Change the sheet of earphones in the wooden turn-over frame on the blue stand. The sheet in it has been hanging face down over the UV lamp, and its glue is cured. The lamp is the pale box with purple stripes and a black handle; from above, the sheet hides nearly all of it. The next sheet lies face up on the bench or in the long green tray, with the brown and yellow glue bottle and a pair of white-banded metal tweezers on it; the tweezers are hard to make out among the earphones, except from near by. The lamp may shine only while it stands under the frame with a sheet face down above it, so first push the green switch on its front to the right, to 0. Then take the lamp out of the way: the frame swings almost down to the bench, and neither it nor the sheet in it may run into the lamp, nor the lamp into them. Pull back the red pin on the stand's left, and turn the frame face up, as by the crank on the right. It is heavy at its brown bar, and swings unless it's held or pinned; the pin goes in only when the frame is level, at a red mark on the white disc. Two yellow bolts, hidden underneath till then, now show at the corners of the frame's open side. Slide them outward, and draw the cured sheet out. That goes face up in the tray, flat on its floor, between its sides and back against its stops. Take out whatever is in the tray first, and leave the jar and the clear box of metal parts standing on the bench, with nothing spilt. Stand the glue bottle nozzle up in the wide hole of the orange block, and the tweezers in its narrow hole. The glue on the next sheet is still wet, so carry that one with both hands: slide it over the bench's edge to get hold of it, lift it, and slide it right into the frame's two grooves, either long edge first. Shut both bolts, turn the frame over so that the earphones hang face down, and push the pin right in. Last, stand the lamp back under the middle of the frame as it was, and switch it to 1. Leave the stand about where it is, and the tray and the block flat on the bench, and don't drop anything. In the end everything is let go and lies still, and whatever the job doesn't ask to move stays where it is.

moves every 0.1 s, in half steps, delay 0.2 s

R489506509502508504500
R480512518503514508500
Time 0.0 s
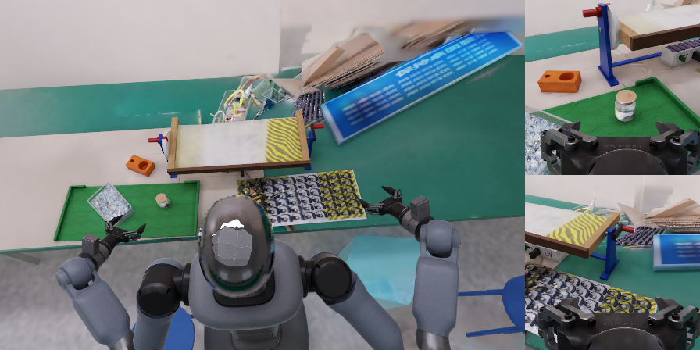C562 R598741363465559573590499544103e600714221 L373775351526555580594504467104e410756224

R448524534504524519500e481516490
R428536550505536525500e477530491
R402548548501534524500
R388542550501528524500
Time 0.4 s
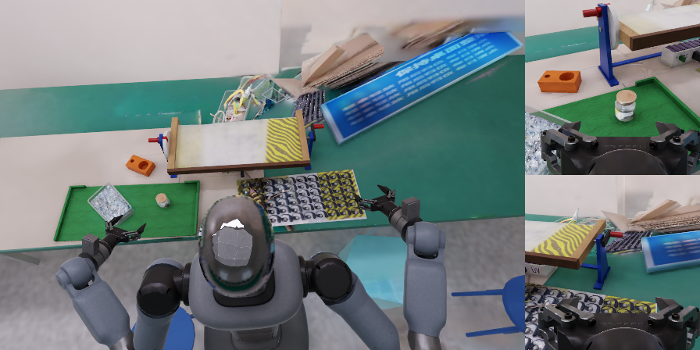C562 R594745369473554580596507528103e598718221 L373775351526555580594504467103e410756224

R378538549500520522500e514546542
R376540547498514520500e540524559
R375546541494508513500
R375542541495506511500
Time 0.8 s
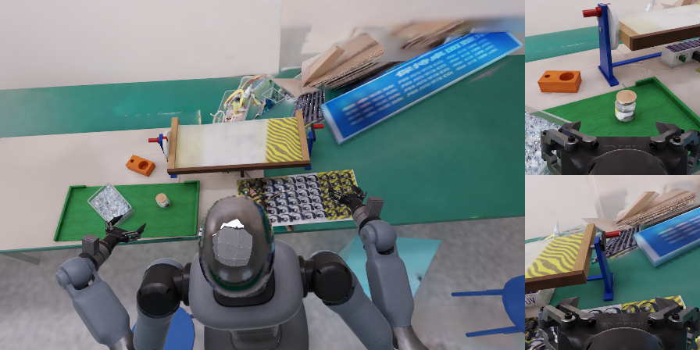C562 R577754378483551584597521507103e596729225 L373775351526555580594504467103e410756224

R373538540495500510500e563526624
R373538538495498506500e561520640
R381546535494496497500
R379544535496494498500
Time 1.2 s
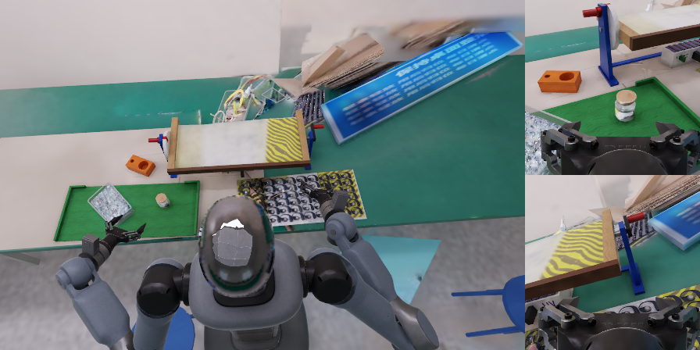C562 R549765387484554583596530499103e605739248 L373775351526555580594504467103e410756224

R379540537500492496500
R379542535501492494500e439576600
R380544531501492490500e433564595
R382542533503492488500
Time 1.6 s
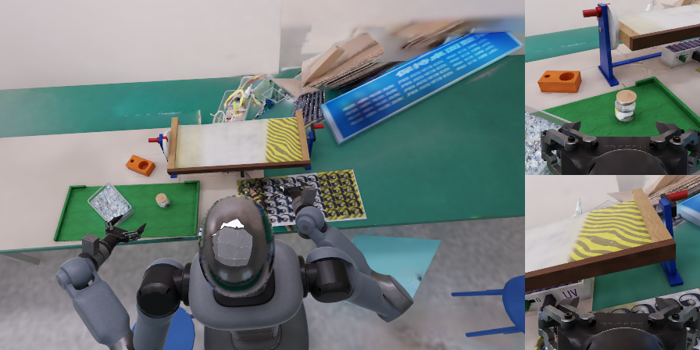C562 R525775394483556581597526502103e600754271 L373775351526555580594504467103e410756224

R378546529503492488500
R382548527506492485500
R381548525508490483500e420532572
R381550525508492483500e420522572
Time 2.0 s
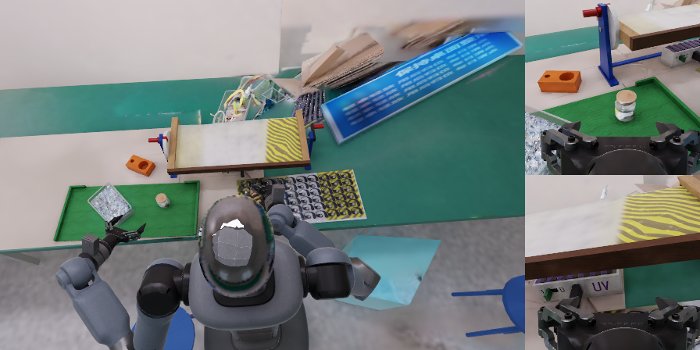C562 R500783400484555582598517508103e583766288 L373775351526555580594504467103e410756224

R397542525508494483500
R409538520506494485500
R442528516503496490500
R465518510503498494500e484494538
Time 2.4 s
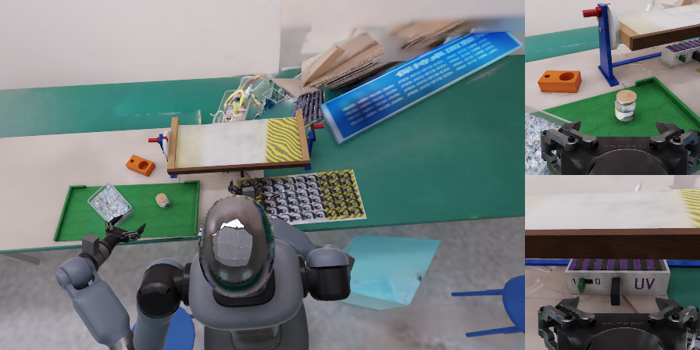C562 R477791405485551585599505515103e567771300 L373775351526555580594504467103e410756224

R487508507e501492530
R496502504
hold
hold
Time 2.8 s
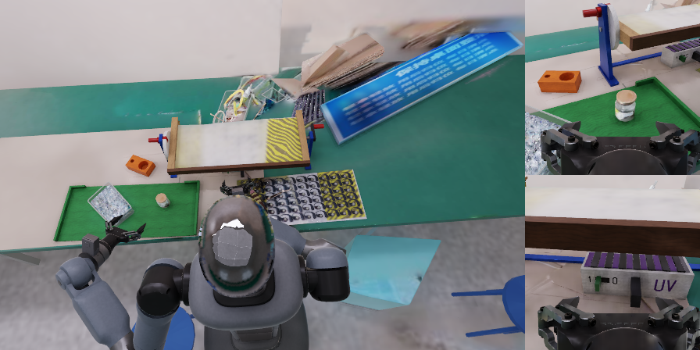C562 R470794407486550585599501516103e562771306 L373775351526555580594504467103e410756224

hold
R500512518500504500500
R496522536500510500500
R494530558500512500500
R494532572500512498500e459490546
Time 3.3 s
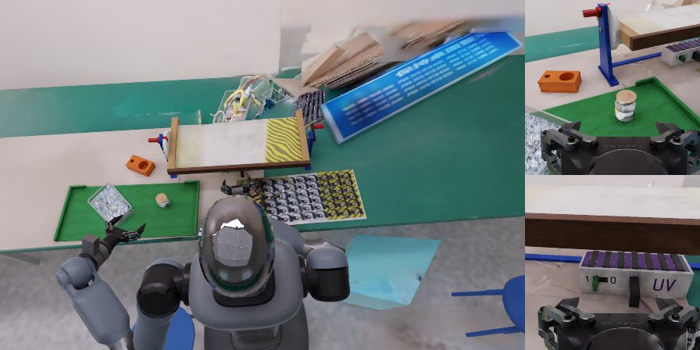C562 R470796409488550585599501514103e561771308 L373775351526555580594504467103e410756224

R499526562500508498500e477486548
R497516544
R504510521
R511502507
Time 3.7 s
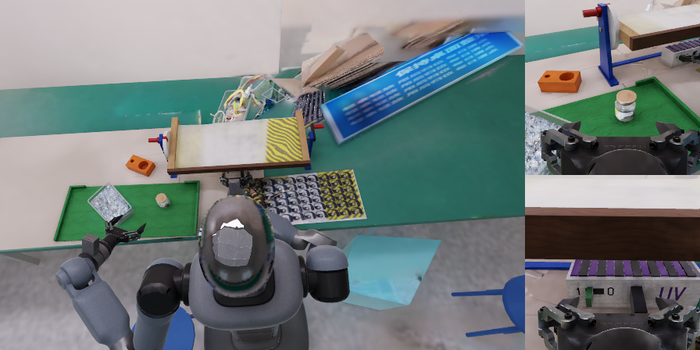C562 R470801421494550586600500507103e555770315 L373775351526555580594504467103e410756224

R518498502
R522498502e531488511
R520500500e531488513
R518494502
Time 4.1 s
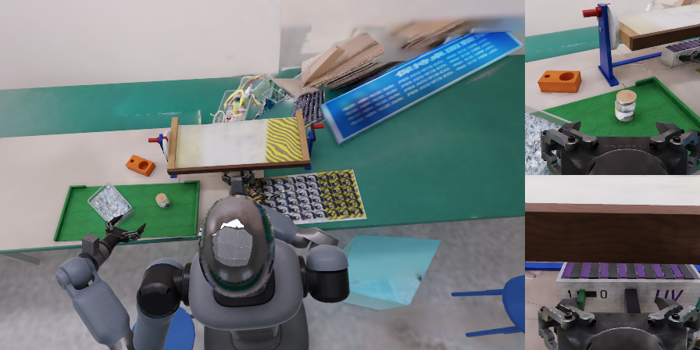C562 R472802423494551586600500507103e556769316 L373775351526555580594504467103e410756224

R506494499
R500496500
hold
hold
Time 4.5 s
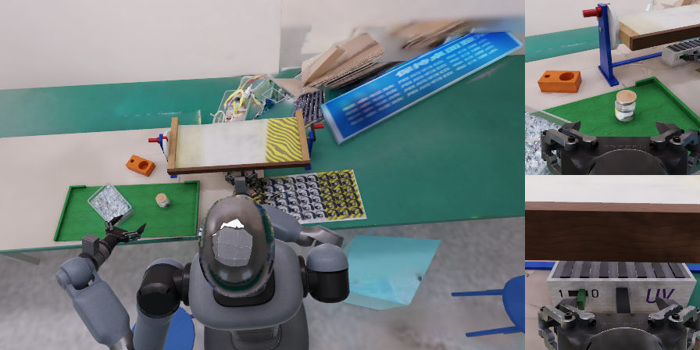C562 R475802423494550586600500507103e560767317 L373775351526555580594504467103e410756224

R502490484
R505482468
R504480460
R505480458
R503490476500498500460
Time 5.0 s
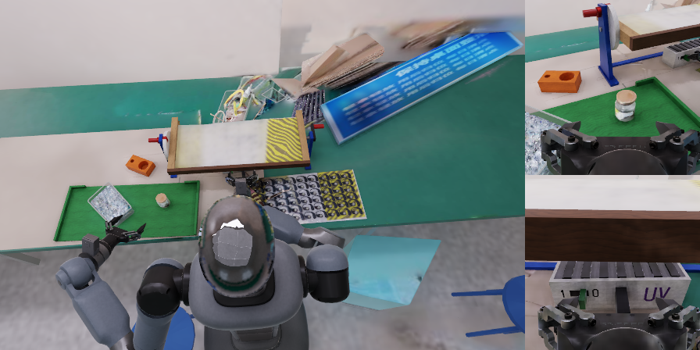C562 R476800421494550586600500507103e562768316 L373775351526555580594504467103e410756224

R501500494500498500460
R500512514500500500460
R499520528500500500470
R501520530500500500482
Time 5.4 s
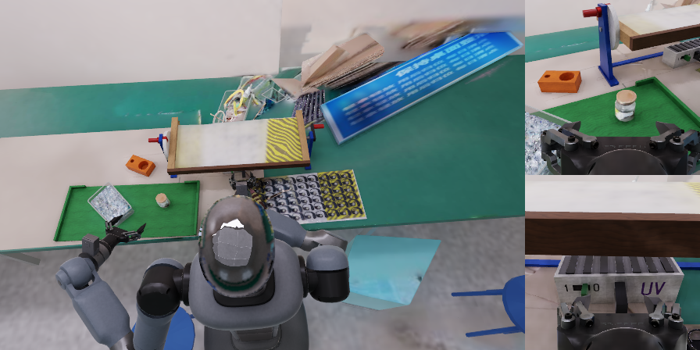C562 R477799416493551586600501508068e564768314 L373775351526555580594504467103e410756224

R499516526500500500492
R498510514500500500460
R497502506500500500460
R498500502500500500467
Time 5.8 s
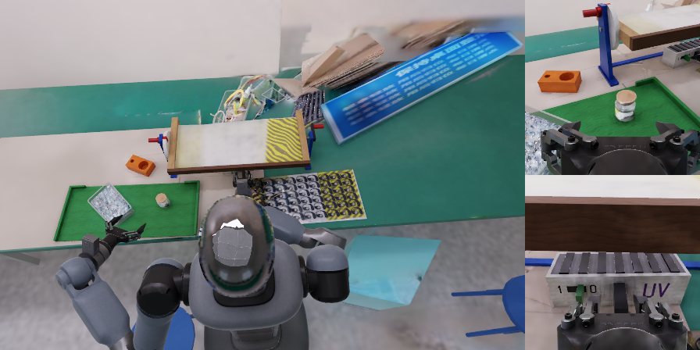C562 R477803421493551586600500508039e563767316 L373775351526555580594504467103e410756224

R496498500500500500484
R498498500500500500484
R498498500500500500484
hold
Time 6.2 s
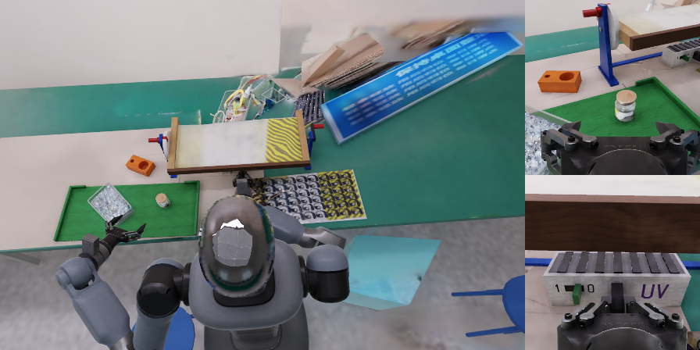C562 R477803421493551586600500508016e562767316 L373775351526555580594504467103e410756224

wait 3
R502488496
R505476492
R530466483
R553460476
R586470465
R601476457
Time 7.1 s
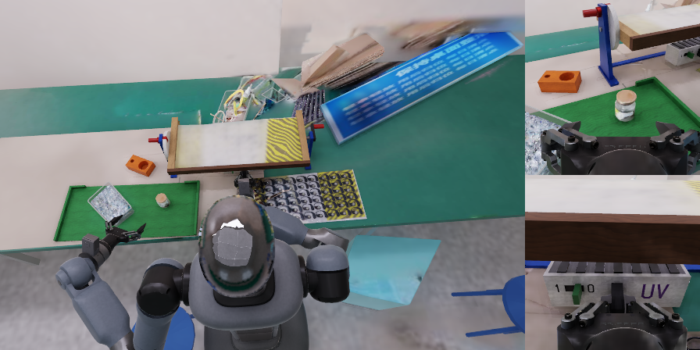C562 R481799419493551586600500508016e567766314 L373775351526555580594504467103e410756224

R614482454
R610480456e599464422
R611480464e594456418
R616486467
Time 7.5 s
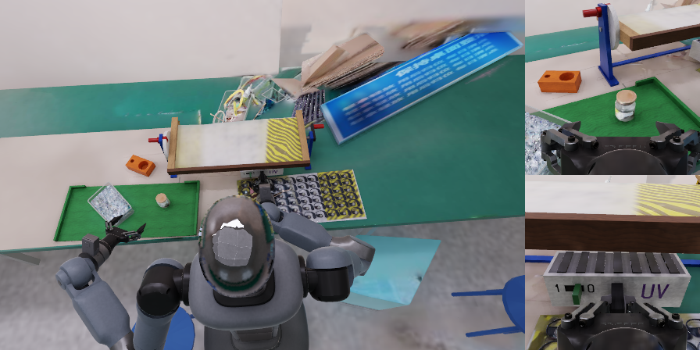C562 R503796410494551586600499508016e588760304 L373775351526555580594504467103e410756224

R625486480
R626488488
R631490496e577408444
R633492501502502500490e564406447
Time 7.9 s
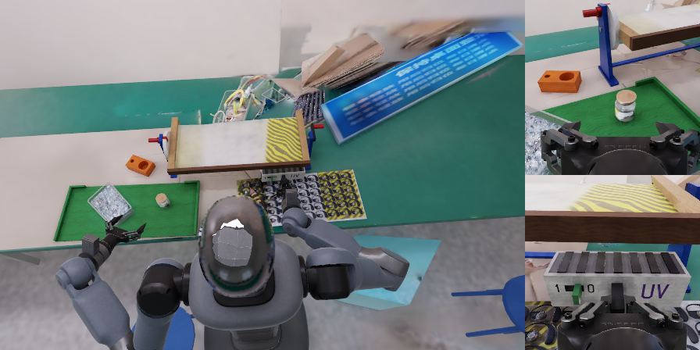C562 R528794405493551585600501508016e607746290 L373775351526555580594504467103e410756224

R636496503
R640498507
R644498512
R642498512500502496490e531396493
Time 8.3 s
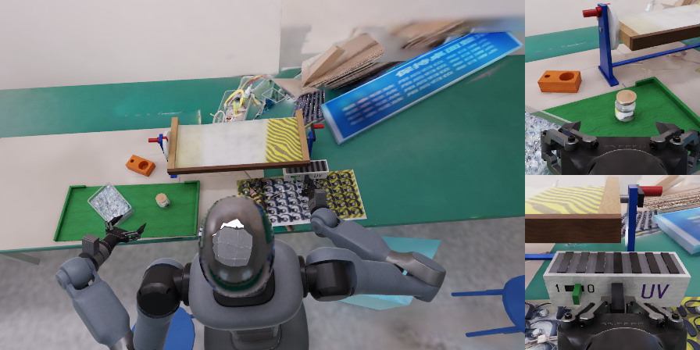C562 R555793405493551586600502507016e621725282 L373775351526555580594504467103e410756224

R628502524e517432496
R613506537
R592506556
R576506573
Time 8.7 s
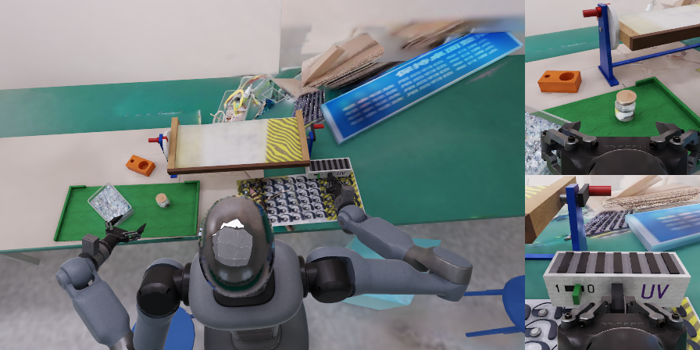C562 R581794408493551586600502507016e627708281 L373775351526555580594504467103e410756224

R552508578
R540510577
R524518559
R517520544e476560513
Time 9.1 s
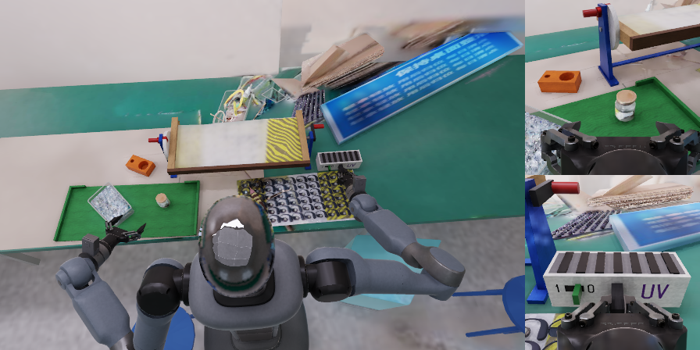C562 R593797420494552585600500507016e626714282 L373775351526555580594504467103e410756224

R509522527e479546508
R506518519
R505506513
R502500504
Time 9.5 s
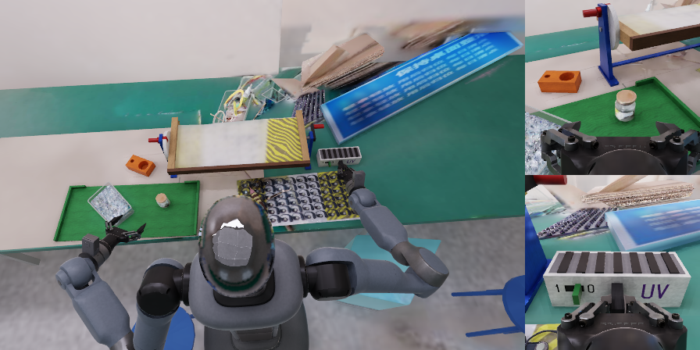C562 R596802429494551586600501506016e621727284 L373775351526555580594504467103e410756224

hold
hold
R500498500500502500530 L522526521498504496470
R500494498500502500530 L544552541499508494470
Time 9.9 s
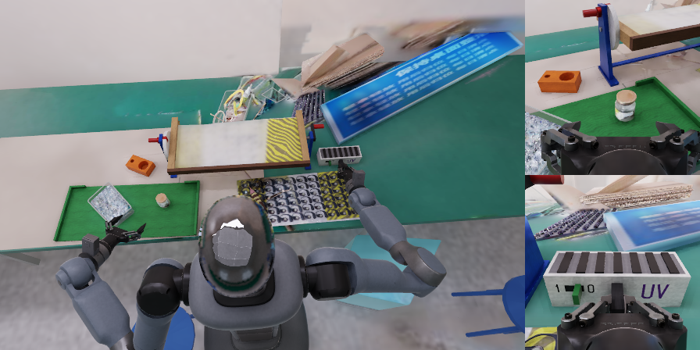C562 R596803430494551586600501506016e620728285 L373775351526555580594504467103e409757225

R499470488500500500525 L549566566496512496478
R500448478500498500508 L544568579496510498494e461514544
R500444482 L527538569498512500500e447502542
R494454483 L513514550496514500500
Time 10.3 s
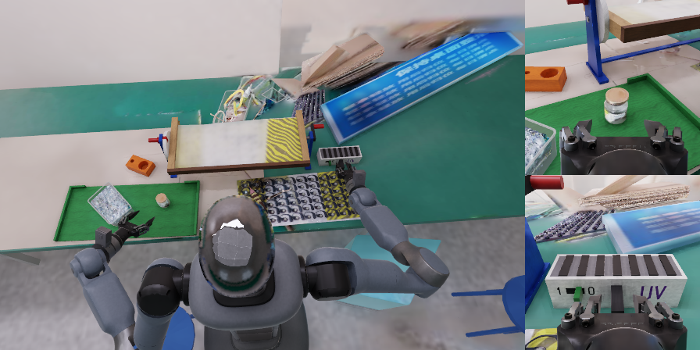C562 R597799428495551586600501505044e621725284 L381785361532555577592501461074e407759230

R495478487 L499498528498508502500
R496492496 L501500506
Re498508496 L502504498
Re496508496 L502504498
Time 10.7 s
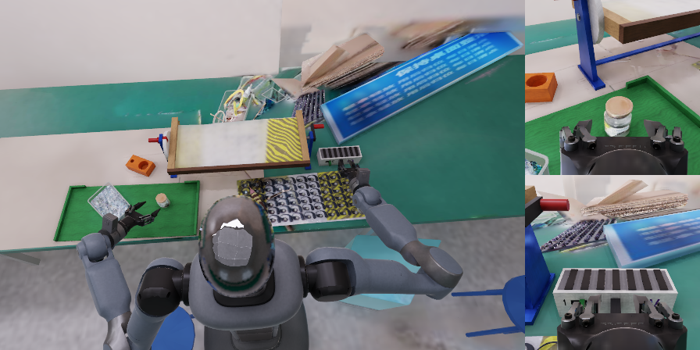C562 R597791426495550586600500506045e625716282 L383788370537556574589501455074e399759236

R496502500
R496502500
hold
hold
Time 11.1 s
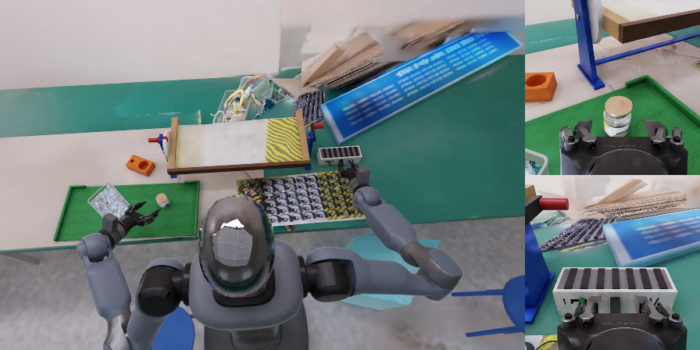C562 R597791426495551586600501506045e624717282 L383788370537556574589501455074e399759236

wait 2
L503508506
L508516515
L513524528
L518532536
L520536538
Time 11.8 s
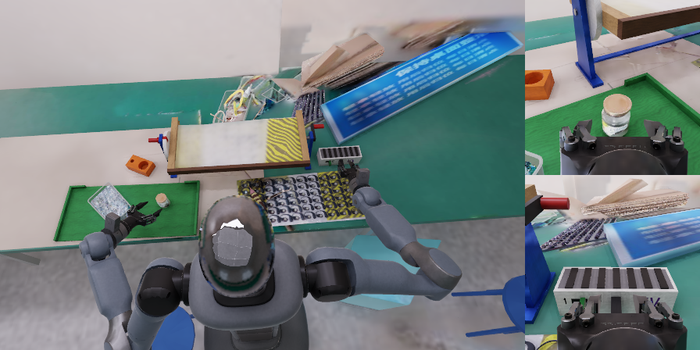C562 R597792426495551586600501506045e624717282 L384791372537557573589500455074e399760238

L520536538
L515526530
L510518523
L502508514500500500460
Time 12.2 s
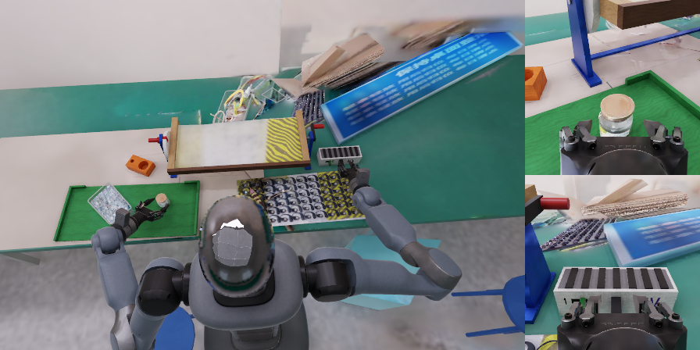C562 R597792426495551586600501506045e624717282 L389798379537557573589500454074e400763242

L501502506500500500460
L498498502500500500460
L498498502500500500460
L498498502500500500460
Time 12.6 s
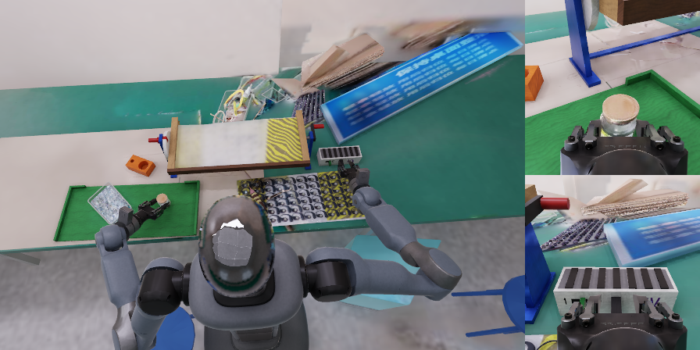C562 R597792426495551586600501506045e624717282 L390800381538557573589500454046e400764244

L498498502502498500460
hold
hold
hold
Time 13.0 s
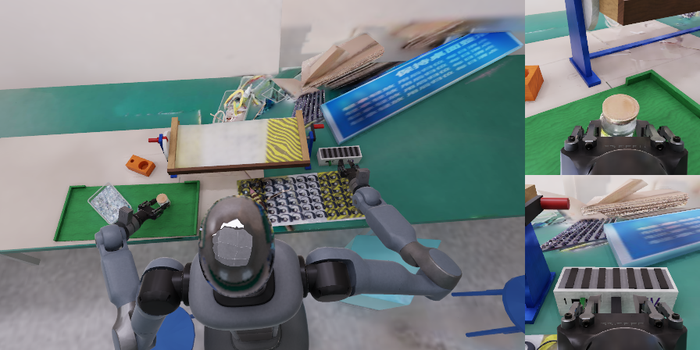C562 R597792426495551586600501506045e624717282 L390800381537557573589500454046e400764244

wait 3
L500486500
L500474500
L512454497502502500490
L523440494504504502490
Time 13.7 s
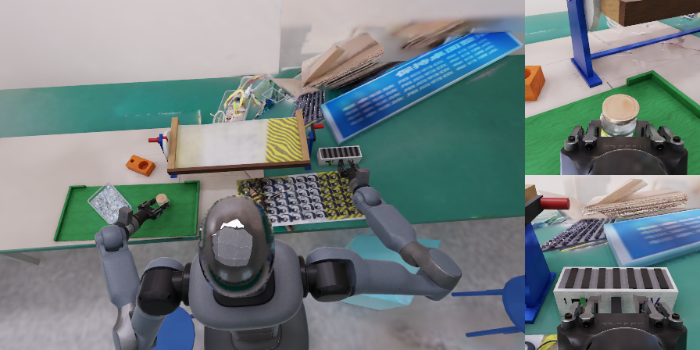C562 R597792426495551586600501506045e624717282 L389799381537557574590500455046e400764244

L548438485510508503490
L569440479516508504490
L587456479514508504490
L592462486514508504490
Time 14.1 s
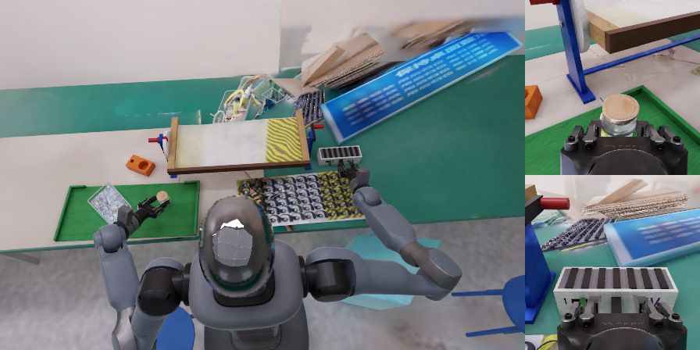C562 R597792426495551586600501506045e624717282 L395788379538554575588503453046e402763241

L599476497510506499490
L600490503504504496490
L599502511498502496490
L597514519494498495490e518506502
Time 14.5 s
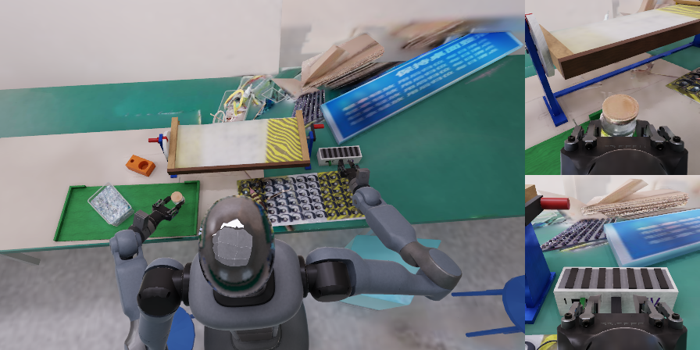C562 R597792426495551586600501506045e624717282 L413783377540549578587508451046e412764234

L591524528492498497490e508512517
L587536532488498497490
L569538534490496499490
L555542530490496499490
